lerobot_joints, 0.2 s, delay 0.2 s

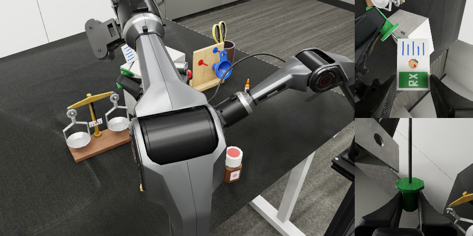R joints 64 132 -97 38 -59 15, 418 154 277, 86 42 28, 47 -46 -75, 19. L joints -20 92 -103 -10 59 -94, 399 108 363, 57 -44 -70, 72 -14 68, 43. Camera -143 470 685, 59 -50 -64, -65 -76 -1
{"right_j1.pos": 63.8, "right_j2.pos": 132.4, "right_j3.pos": -97.4, "right_j4.pos": 37.7, "right_j5.pos": -58.9, "right_j6.pos": 14.6, "right_grip.pos": 18, "left_j1.pos": -20.4, "left_j2.pos": 92.4, "left_j3.pos": -102.7, "left_j4.pos": -10.3, "left_j5.pos": 59.0, "left_j6.pos": -94.3, "left_grip.pos": 41}

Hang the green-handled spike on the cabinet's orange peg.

{"right_j1.pos": 64.0, "right_j2.pos": 132.8, "right_j3.pos": -97.3, "right_j4.pos": 38.6, "right_j5.pos": -59.0, "right_j6.pos": 14.9, "right_grip.pos": 6, "left_j1.pos": -20.4, "left_j2.pos": 92.4, "left_j3.pos": -102.7, "left_j4.pos": -10.3, "left_j5.pos": 59.0, "left_j6.pos": -94.3, "left_grip.pos": 36}
